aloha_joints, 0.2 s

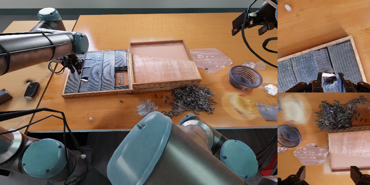R joints 45 -127 111 -95 -71 -41, 373 -369 424, 49 -1 -87, -1 100 -2, 87. L joints 80 -89 118 -119 -90 1, 464 359 135, 0 0 -100, 21 98 0, 34. Camera -119 1 728, 60 2 -80, 1 -100 -1
[1.388, -1.559, 2.064, -2.074, -1.570, 0.026, 0.38, 0.790, -2.218, 1.930, -1.666, -1.235, -0.723, 1.00]

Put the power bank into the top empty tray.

[1.629, -1.570, 2.074, -2.075, -1.570, 0.424, 0.51, 0.790, -2.218, 1.930, -1.666, -1.235, -0.723, 1.00]
